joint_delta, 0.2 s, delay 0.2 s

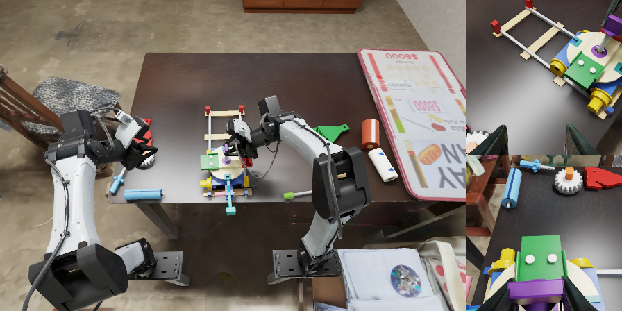R joints 17 103 76 -41 -57 -65, 327 -2 167, -6 86 -50, 100 7 1, 31. L joints 19 69 66 -58 45 53, 291 227 247, 55 -56 -62, -71 -70 0, 41. Camera -98 -2 843, 51 -2 -86, -2 -100 2

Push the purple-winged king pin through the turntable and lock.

R502506478530510517469 L500500500500500500499
